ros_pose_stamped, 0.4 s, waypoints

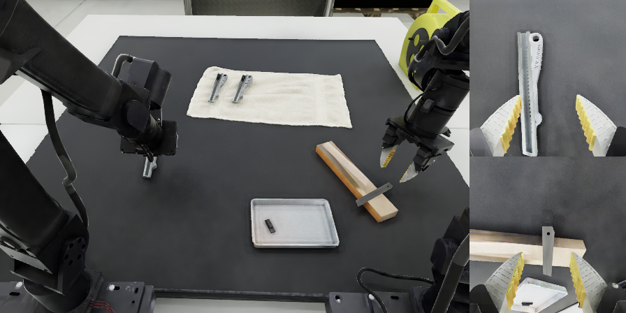R 261 -276 66, -15 22 -96, -83 -55 1, 41. L 324 206 53, 59 5 -80, 3 -100 -4, 50. Camera -185 19 509, 73 3 -69, 4 -100 0
right_pose: {position: {x: 0.2607, y: -0.2758, z: 0.0663}, orientation: {x: -0.873, y: 0.470, z: 0.119, w: 0.059}}
right_gripper: {position: 0.0406}
left_pose: {position: {x: 0.3237, y: 0.2059, z: 0.0531}, orientation: {x: -0.950, y: -0.007, z: -0.312, w: 0.025}}
left_gripper: {position: 0.0499}

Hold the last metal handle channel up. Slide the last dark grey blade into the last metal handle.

right_pose: {position: {x: 0.2609, y: -0.2757, z: 0.0662}, orientation: {x: -0.873, y: 0.470, z: 0.119, w: 0.060}}
right_gripper: {position: 0.0400}
left_pose: {position: {x: 0.3040, y: 0.2303, z: 0.0615}, orientation: {x: -0.936, y: -0.034, z: -0.350, w: 0.018}}
left_gripper: {position: 0.0505}
